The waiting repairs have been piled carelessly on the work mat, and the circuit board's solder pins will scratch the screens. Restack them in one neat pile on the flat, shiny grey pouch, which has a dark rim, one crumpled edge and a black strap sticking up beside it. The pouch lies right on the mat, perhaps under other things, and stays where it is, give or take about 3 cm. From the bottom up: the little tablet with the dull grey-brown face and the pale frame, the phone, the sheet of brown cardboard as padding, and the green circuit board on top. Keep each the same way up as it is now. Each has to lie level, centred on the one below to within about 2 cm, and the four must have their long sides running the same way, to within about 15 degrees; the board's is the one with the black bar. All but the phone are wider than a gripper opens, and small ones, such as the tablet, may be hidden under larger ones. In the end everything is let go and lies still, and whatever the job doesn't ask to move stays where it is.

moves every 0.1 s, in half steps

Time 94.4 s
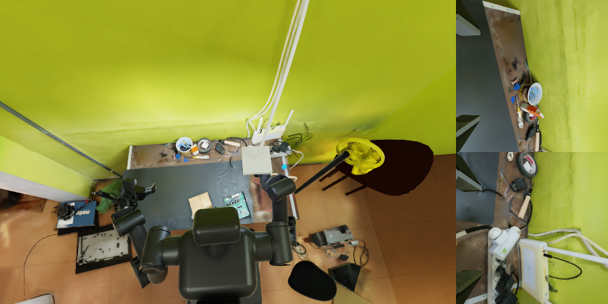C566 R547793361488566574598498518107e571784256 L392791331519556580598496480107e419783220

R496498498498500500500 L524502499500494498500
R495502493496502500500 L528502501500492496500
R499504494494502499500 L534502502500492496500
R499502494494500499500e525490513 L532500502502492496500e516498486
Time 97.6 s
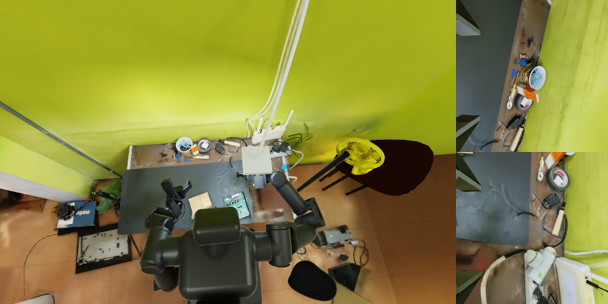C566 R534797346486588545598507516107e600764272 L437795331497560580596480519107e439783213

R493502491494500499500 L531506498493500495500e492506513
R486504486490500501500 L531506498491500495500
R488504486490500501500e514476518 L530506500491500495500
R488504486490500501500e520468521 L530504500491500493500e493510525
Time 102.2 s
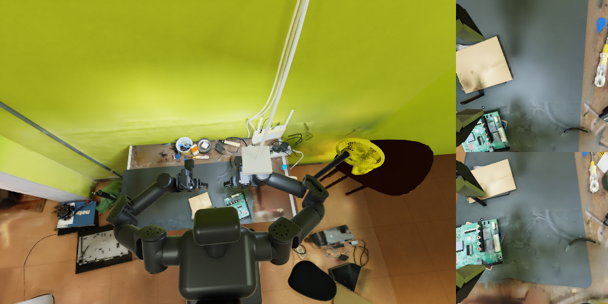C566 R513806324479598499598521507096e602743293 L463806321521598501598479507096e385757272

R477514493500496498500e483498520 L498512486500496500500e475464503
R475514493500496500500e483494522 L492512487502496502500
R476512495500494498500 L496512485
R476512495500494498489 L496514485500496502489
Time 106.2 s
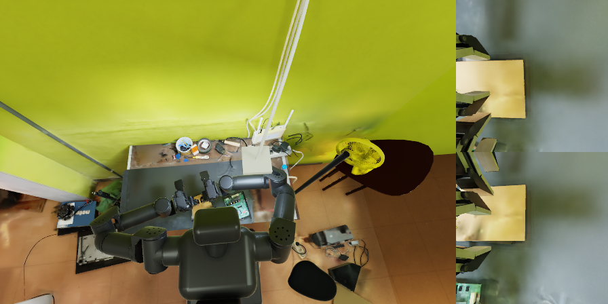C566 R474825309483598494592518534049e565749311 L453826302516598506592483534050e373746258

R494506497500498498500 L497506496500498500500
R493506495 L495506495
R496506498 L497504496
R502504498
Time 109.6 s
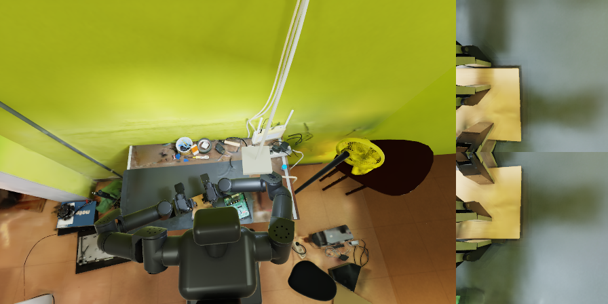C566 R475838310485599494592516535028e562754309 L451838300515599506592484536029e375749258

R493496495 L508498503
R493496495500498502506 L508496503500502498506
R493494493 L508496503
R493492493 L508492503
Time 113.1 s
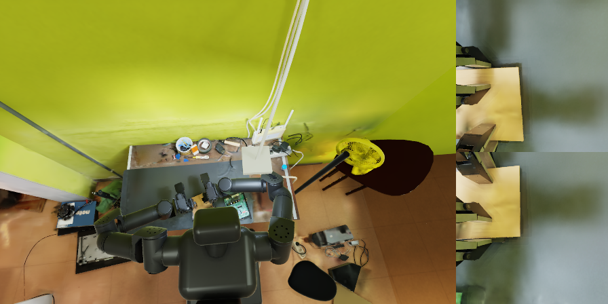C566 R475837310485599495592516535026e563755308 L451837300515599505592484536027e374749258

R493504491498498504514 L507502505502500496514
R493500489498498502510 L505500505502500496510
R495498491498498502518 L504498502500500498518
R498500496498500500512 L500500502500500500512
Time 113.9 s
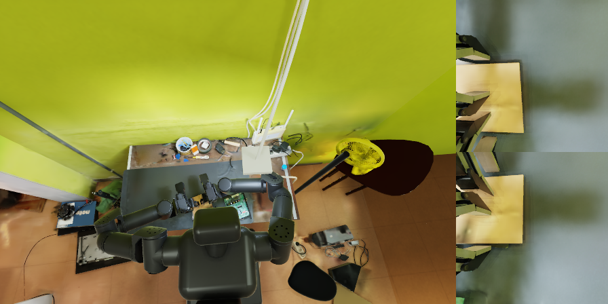C566 R473835308483598493591518536048e563755308 L453835301516598506592482535049e374749258

R504502502 L496500500
R505502505
R505502505
R505502505
R504502502
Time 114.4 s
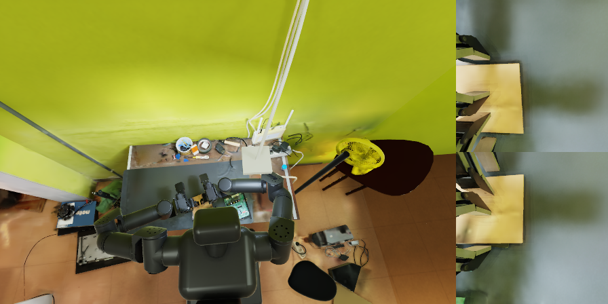C566 R473835309483598493591518536048e563756307 L452835301516599506592483535049e374749258

hold
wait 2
R497494510 L497492510
R494486519 L494486517
R491482525 L491482523502498500500
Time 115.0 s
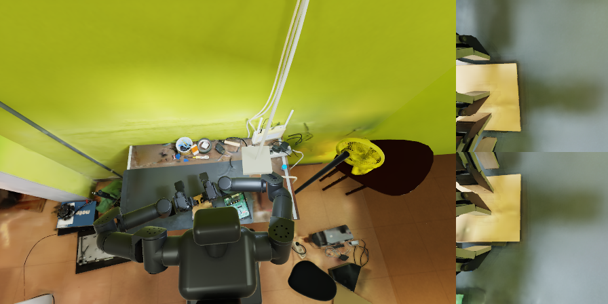C566 R473834311484598493592518536048e562755308 L451833303516599506592483536049e374748258

R489488527 L489490525
R489496527500498500500 L489498525
R486498529 L489502527500498498500
R486498529 L493500525
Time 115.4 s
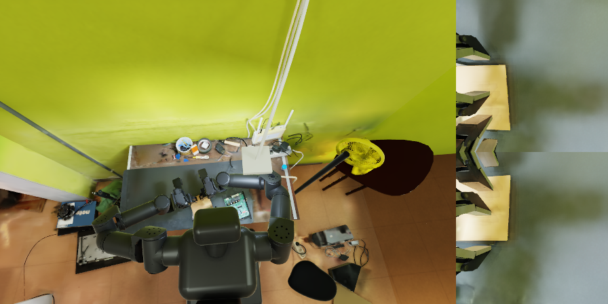C566 R471833316484598493591517537048e559753310 L449833307516598506591483537049e374747260

R487502525500498500500 L493506525500498500500
R487508521 L495510524
R490510519 L496512520
R494512513 L496512514
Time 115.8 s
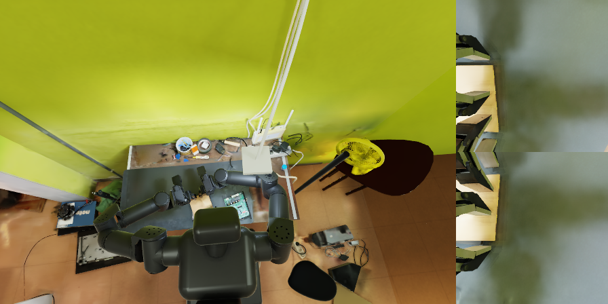C566 R470835320484598493591517537048e555752311 L447835312516599506591483537049e375748261

R495514509e489510495 L499514508500498500500
R498512504e493512493 L502514504
R496510498 L502512500
R496506500 L500510496
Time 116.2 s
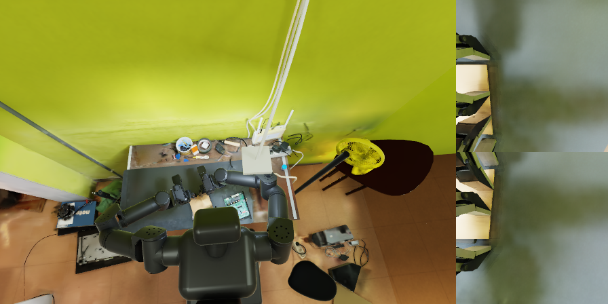C566 R469837322484599493591517537048e554753310 L447837313516599507591483538049e376749262

R496504498 L502508496
R496502498500498500489 L502504496500500498489
R496500498500498500489 L502502496500500498489
R496498498500500500485 L500502496500500500485
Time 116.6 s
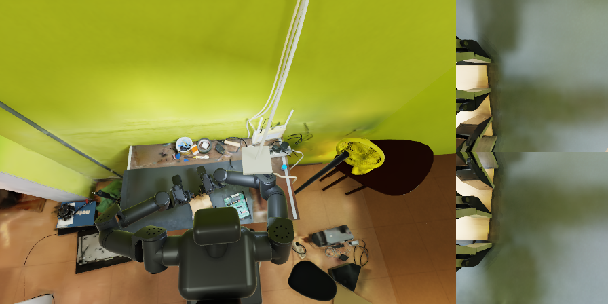C566 R469838321485599493591517538038e554754310 L447837313516598507591482538039e375749262

R498498498500500500491 L502500498500500500491
R498498498500500502488 L502500498500500500488
R498498498500500502491 L502500498500500500492
R498498500500500500494 L502500498500502500495
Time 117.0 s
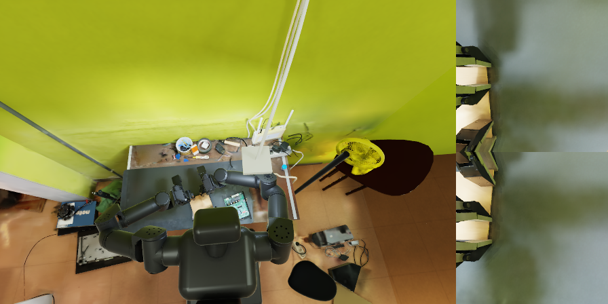C566 R470838322484599493591517537029e554754310 L447837312516599507591483538027e376749262

R496498498500500500495
R496498498
hold
R496498498500500502506
R498498498 L502498500
R498494498 L502494500
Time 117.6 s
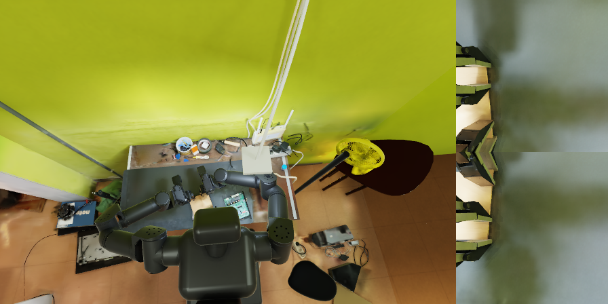C566 R470838322484599494591517537028e554753310 L447837312516599507591483538027e375749262

R496492498 L502492500
R496484500 L502484502
R498478500 L502476504
R498470502 L502470504
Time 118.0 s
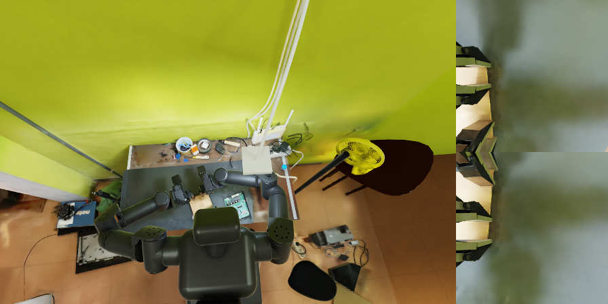C566 R470835321485599493591517537028e555753310 L447835312515599506591483538027e375748261

R496468502 L502468504
R496472502 L501472506
R498484502 L501484506
R498492502 L502492504
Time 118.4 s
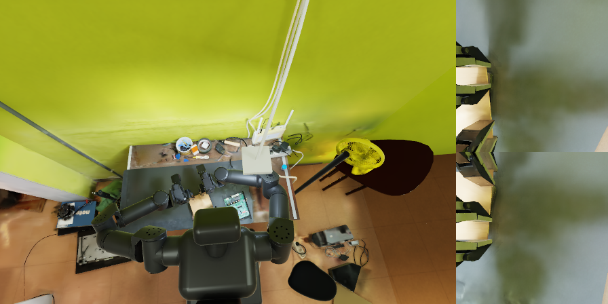C566 R470831321485599493591517537028e556752311 L447831312515599506591483538027e374746261

R496496500 L502496502
R496496500e498508496 L502496504
R496496500 L502496504
R496498498 L502496502
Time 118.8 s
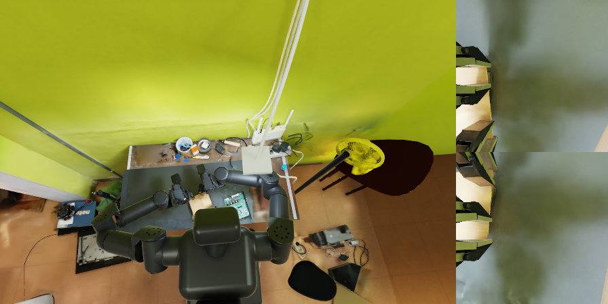C566 R470831322485599494591517537028e556752310 L447831312515599506591483538027e374746261

L502496502
L502496502
L502496502
L502496502
L502496502
L502496502
L502498502
R491500507500502500500 L498498514
R486500514500504500500 L493498525500504498500
R483500520500506502500 L490498533502506498500
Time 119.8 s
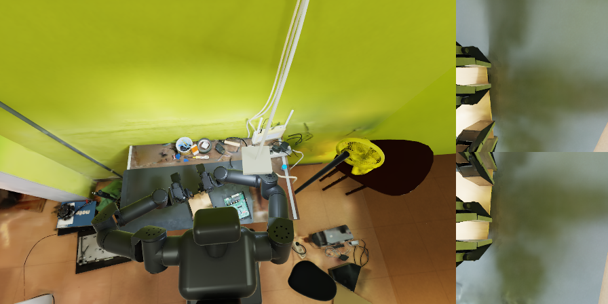C566 R468831323485599494592516536028e554753310 L446831314516599505592483536027e374746262

R481498522500506502500 L490498535502506498500
R481498520500506502500 L490498535502506500500
R484498514 L495496526
R486496512498506502500 L497496526502504498500
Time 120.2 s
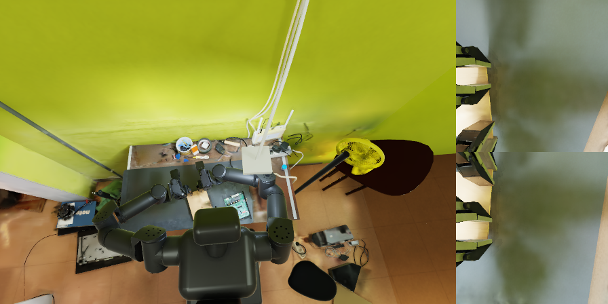C566 R466832327485599495593516532028e552752311 L443832319515599505593484532027e375746265

R486496516498508502500 L496494530500508498500
R485494520500508502500 L496494536500508498500
R487494523500506502500 L496494536502506498500
R485494520500506502500 L496494534502506498500
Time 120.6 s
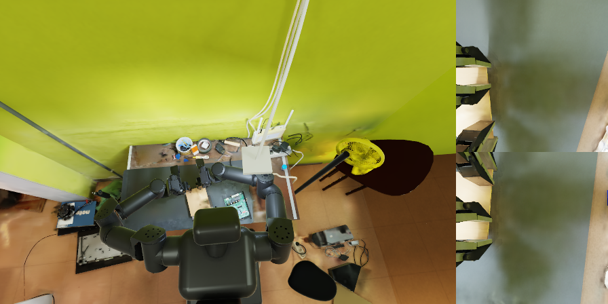C566 R465832331485599495595516527028e549752311 L441831324516599504595484527027e376746268

R485494522500508502500 L496494534502506498500
R485494520500508502500 L496494536502506498500
R487494521500508502500 L498494532500506498500
R489494521500508502500 L502494532500508498500
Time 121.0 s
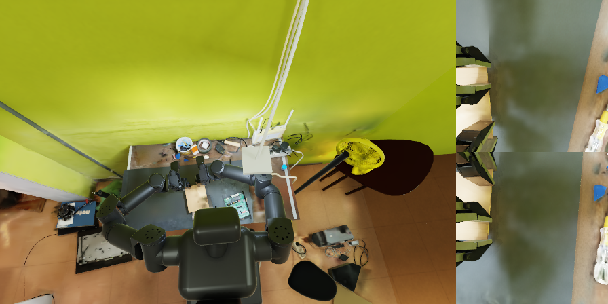C566 R464831336485599496596516522028e547751311 L440831330516599503596484522027e378746272

R493496521500508502500 L504494535500508498500
R493496521500508502500 L506494535502508498500
R495496522500508502500 L506494533502508498500
R495496522500508502500 L506494533500508498500
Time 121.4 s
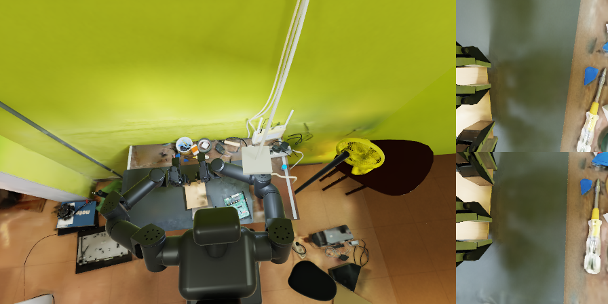C566 R464831340484599497597516516028e546750312 L439831336516599503597484516027e381747277

R495494522500508502500 L508494535500508498500
R495494522500510502500 L508494535500508498500e523510525
R494496515500506502500 L507496525500506498500e516510516
R498496514500506502500 L511496524500504496500
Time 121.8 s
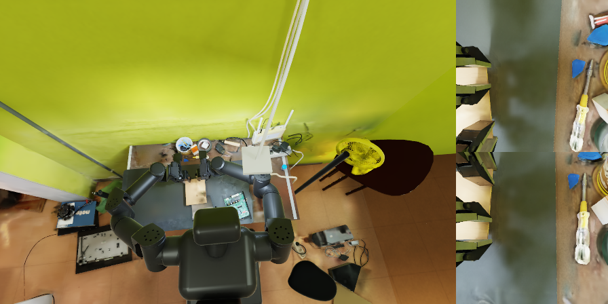C566 R464831344484599499598516511028e545750312 L440831341516599501598484511027e385748282

R502496516500506502500 L515496526500506496500
R506496521498508502500 L518494530502508498500
R506496521498510502500 L520496531500510498500
R506496521500510502500 L520496531500510498500
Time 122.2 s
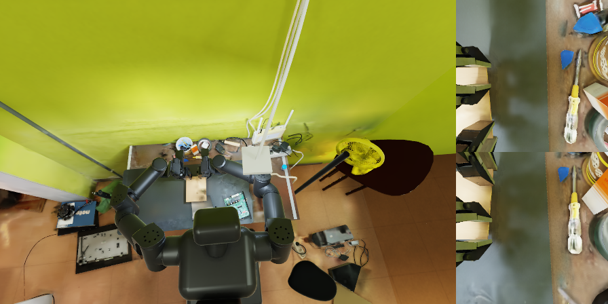C566 R466831348484599499599516505028e545750312 L441831347516599501599484505027e390749287

R508496519500510502500 L520496531500508496500
R508496519500508502500 L521496529500508496500
R503496512 L516496518
R505496511500506504500 L520496517500504498500
